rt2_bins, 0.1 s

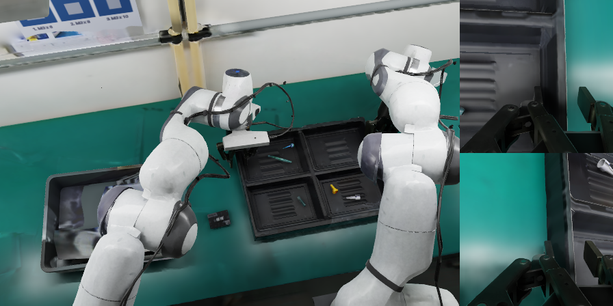R 502 -557 38, -55 35 -76, 1 91 42, 38. L 529 -97 33, -40 4 -92, 0 100 5, 43. Camera 2 30 1260, 42 -8 -90, -18 -98 0

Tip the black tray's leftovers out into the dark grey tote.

0 128 128 128 128 128 128 144 128 128 128 128 128 128 131
